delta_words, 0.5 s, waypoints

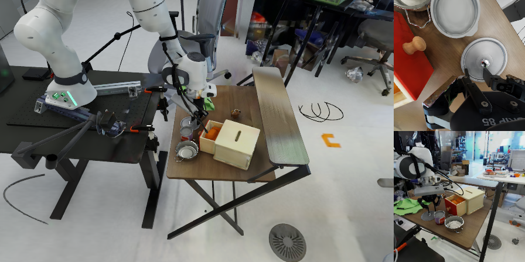R -4 798 788, 0 100 0, -71 0 70, 35. Camera 822, 0 74 67, 100 0 0

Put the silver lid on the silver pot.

R left 28 up 5 near 3 cw 7 open 1
